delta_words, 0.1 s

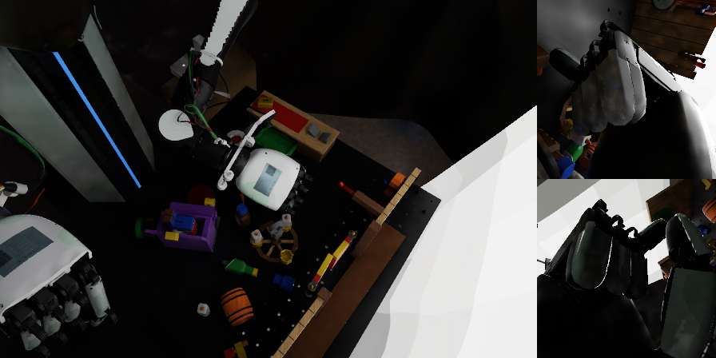R -202 451 65, 53 85 -2, -72 46 51, 0, tips 39 84 66, 39 59 69, 24 75 5, 40 72 -8, 55 71 -20. L 20 650 329, 13 99 8, 84 -7 -53, 19, tips 19 -94 79, 18 -49 81, 14 -73 18, 31 -74 7, 48 -74 -3. Camera 665, 0 88 48, 100 0 0

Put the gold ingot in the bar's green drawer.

R right 0t500500500i500500500 L right 5 up 26 away 21 tipnear 1 cw 1 open 6m500500500
